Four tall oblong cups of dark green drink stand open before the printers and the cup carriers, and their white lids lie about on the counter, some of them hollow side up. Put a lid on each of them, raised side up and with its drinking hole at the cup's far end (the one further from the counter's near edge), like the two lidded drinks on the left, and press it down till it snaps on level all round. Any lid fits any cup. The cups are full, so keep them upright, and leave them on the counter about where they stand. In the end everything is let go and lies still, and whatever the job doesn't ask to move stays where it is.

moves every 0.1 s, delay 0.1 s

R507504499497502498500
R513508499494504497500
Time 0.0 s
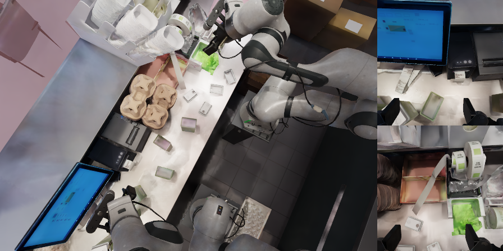C579 R526711377460589521550502587089e651663293 L438711217457587524548500588089e581663165

R526516498489508494500
R536521498486511492500
R532517500488510493500
R535517500488510493500
R537519499487511492500
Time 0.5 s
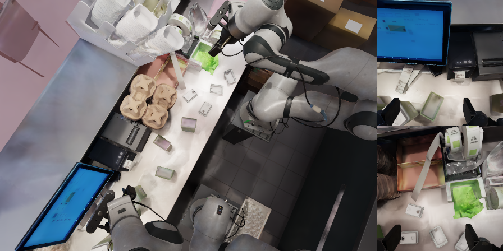C579 R535718376469594512557508582089e650663292 L438711217457587524548500588089e581663165

R539520498487511492500
R540523498487512491500
R541526498487512490500
R540527498488512490500
R539532499489512489500
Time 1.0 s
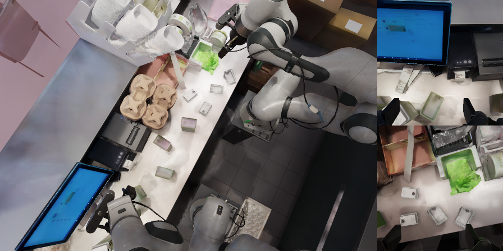C579 R548727374480598500568514572089e647662288 L438711217457587524548500588089e581663165

R538536500489512488500
R536536500490512488500
R533540500490512487484
R531543500490512486484
R528543500490512486487
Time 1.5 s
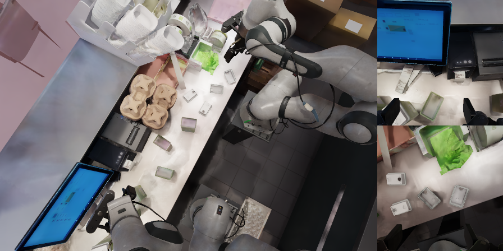C579 R559739373491599489578513561076e641657288 L438711217457587524548500588089e581663165

R524545500490512486500
R520548502491512486500
R516547504492512486500
R513550504493511486500
R512551505493510486500
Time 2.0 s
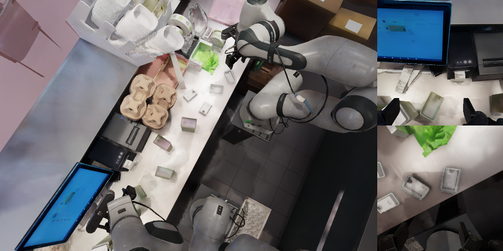C579 R564754371503598479586508550073e631648295 L438711217457587524548500588089e581663165

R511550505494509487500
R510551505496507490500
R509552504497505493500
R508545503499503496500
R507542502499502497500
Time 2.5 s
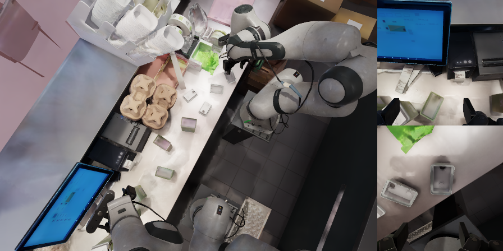C579 R566773372512595472591501542073e616638311 L438711217457587524548500588089e581663165

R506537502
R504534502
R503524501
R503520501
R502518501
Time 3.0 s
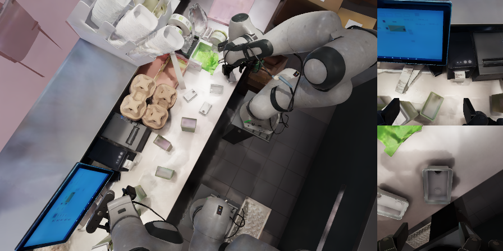C579 R568783372514595471591499541073e608635320 L438711217457587524548500588089e581663165

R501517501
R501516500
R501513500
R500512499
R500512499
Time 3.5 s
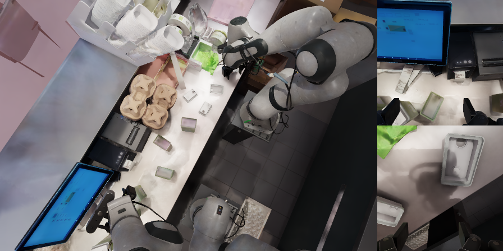C579 R568788372515595472591498541073e603635325 L438711217457587524548500588089e581663165

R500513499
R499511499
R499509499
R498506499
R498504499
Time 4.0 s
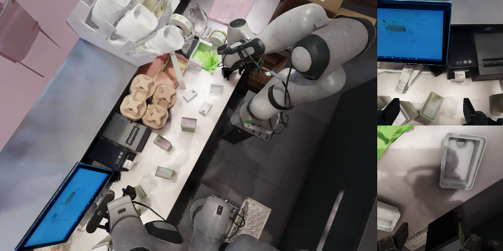C579 R569791372515595472591498542073e601635328 L438711217457587524548500588089e581663165

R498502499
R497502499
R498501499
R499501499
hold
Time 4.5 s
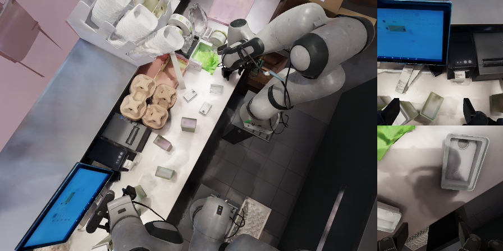C579 R568791372514595471591500541073e600635329 L438711217457587524548500588089e581663165

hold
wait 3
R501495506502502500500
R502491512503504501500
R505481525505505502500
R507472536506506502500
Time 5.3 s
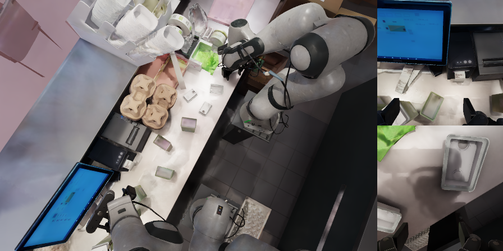C579 R568791374512595472592500540073e601635328 L438711217457587524548500588089e581663165

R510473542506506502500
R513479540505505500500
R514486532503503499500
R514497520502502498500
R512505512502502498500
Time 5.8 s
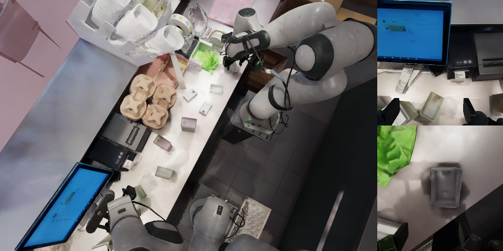C579 R569785385505597478594503533073e604635327 L438711217457587524548500588089e581663165

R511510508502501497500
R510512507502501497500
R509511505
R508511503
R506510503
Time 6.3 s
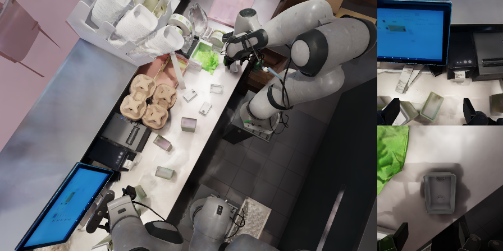C579 R570789387506598479595501532073e601635330 L438711217457587524548500588089e581663165

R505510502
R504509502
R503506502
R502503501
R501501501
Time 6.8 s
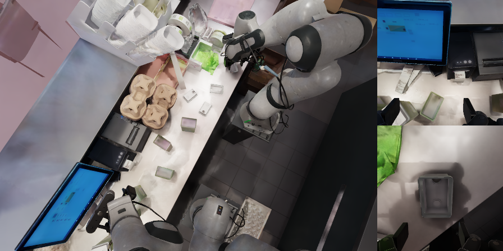C579 R571791387507598480595500531073e598635333 L438711217457587524548500588089e581663165

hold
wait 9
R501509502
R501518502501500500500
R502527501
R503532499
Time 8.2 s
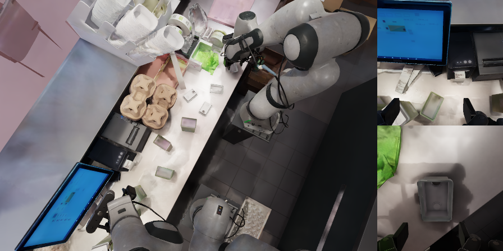C579 R571793389506598481595501531073e596635335 L438711217457587524548500588089e581663165

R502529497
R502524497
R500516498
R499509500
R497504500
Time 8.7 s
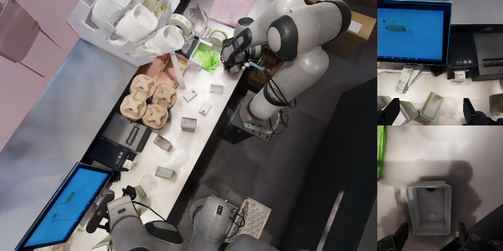C579 R573802388507598480595500531073e587638343 L438711217457587524548500588089e581663165

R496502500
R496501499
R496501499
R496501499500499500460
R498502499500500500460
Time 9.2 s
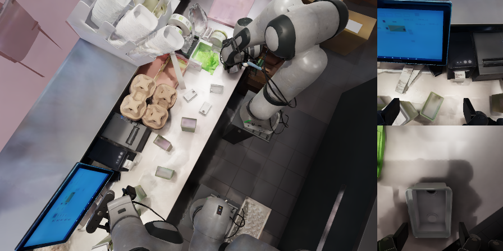C579 R572802388507598481595500531071e586638344 L438711217457587524548500588089e581663165

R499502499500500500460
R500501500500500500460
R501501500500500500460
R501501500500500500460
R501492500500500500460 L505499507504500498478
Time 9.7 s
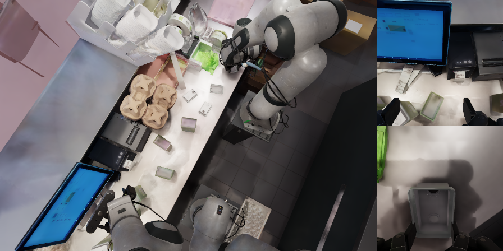C579 R571803388507598481595500531053e586638344 L438711217457587524548500588089e581663164

R501484500 L510499514508499496478
R501469499498499500490 L518497527513499492481
R500454497496500501490 L524495537517499489491
R500451497496501502490 L525493536516499489500
R498446493493500503490 L525489538516499489500
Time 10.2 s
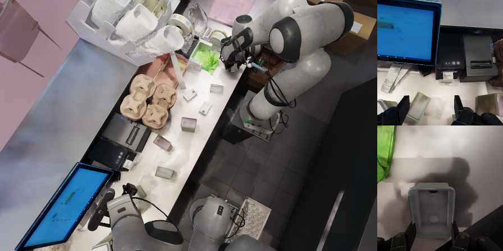C579 R571798388507597478594500534053e590637340 L442711224462587532547488587066e580663163

R498445488489499504490 L526485540516498488500
R497444484486497504490 L526482542517498488500
R500457488490497503490 L520485531512499490500
R497460485489497504490 L520484531512499490500
R493461478486497504490 L520483534512499488500
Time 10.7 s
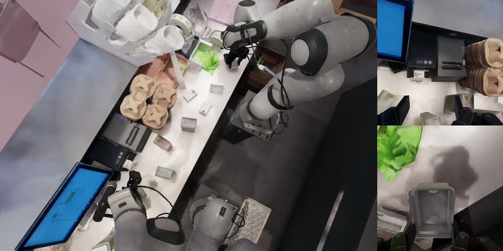C579 R567781385504594466593509537053e602635329 L449709237472583548543467584066e577663157

R489457474484496505490 L522481540514499487500
R491465481488497504490 L517484532511500489500
R489465479488497505490 L517485533511500488500
R488463475486497505490 L517484536511500487500e483488494
R486459470484497506490 L519482541513500485500e480486494
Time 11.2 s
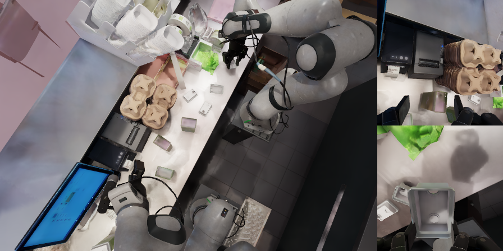C579 R563771378501588452590520539053e605635327 L455705248480579558538451579066e575662153

R491467478488498505490 L514485532509500488500
R490466478487498505490 L516487533509500488500
R489464475486497506490 L518487536510500487500
R486460470484497506490 L522486542511500486500
R491468478488498504490 L516489533508500489500
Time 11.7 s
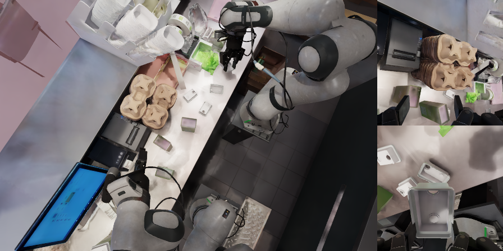C579 R556760369497579438586533538053e605635326 L462701259491572569531436571066e570660151

R491467478488498505490 L517490534508499489500
R491464475486497506490 L519491536509499488500
R488459471484497507490 L523492541511499486500
R493467479488498504490 L518495532508499489500
R492467479487498504490 L520500531507500489500
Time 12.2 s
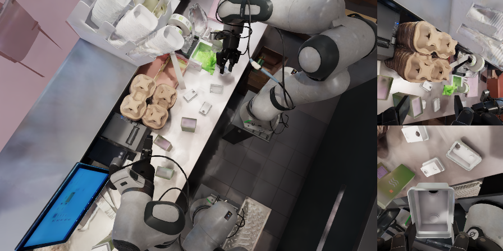C579 R550750361494567426582546535053e605635327 L469699271501563577521424562066e565657148

R491464476486498505490 L524502531508500488500
R489460472484498507490 L529503535510500486500e482492496
R494469480488498504490 L522503527507500489500e487494498
R494468479487498505490 L523505526507500489500
R492465477486498505490 L524506527507501489500
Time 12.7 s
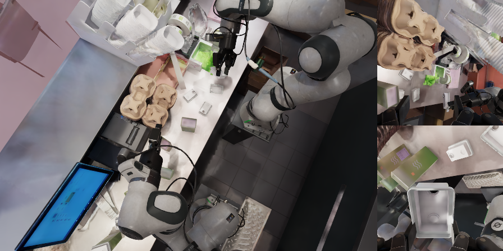C579 R543739352490554416576558529053e605635328 L479700282512553584508415553066e558655146

R489461473483498506490 L530507531509501487500
R494469480487498504490 L523507525507502491500
R494469480487498504490 L524509525507502491500
R493466478486498505490 L525509526507502490500
R490461474484498507490 L529510529508503488500
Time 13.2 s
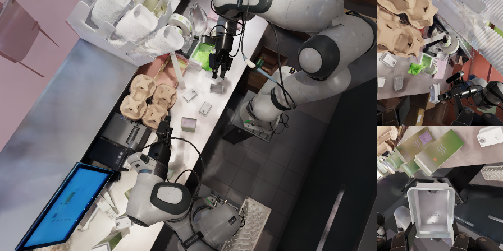C579 R537729344487541410570568521053e605635328 L488702291520543588497411545066e552652145

R495470481487498504490 L522509523506502491500
R495469480487498505490 L523509525506503490500
R493466478485498506490 L525508527507503488500
R492464476483499507490 L527507529508504487500
R492464475482499508490 L528508531509505485500
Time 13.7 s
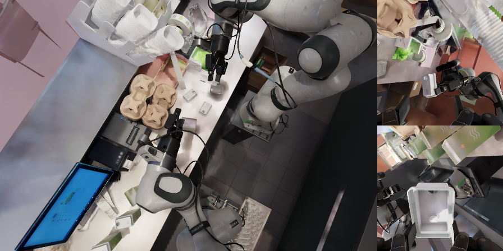C579 R530718335485523404561579509053e604635329 L500705300530530591482408536066e542647148

R494466476481499508490 L526506531509506485500
R496470477482499508490 L522503530509506486500
R502479484487499505490 L512500523506504491500
R503481486487499504490 L508497522506504491500
R504481488486499505490 L508495520507504490500
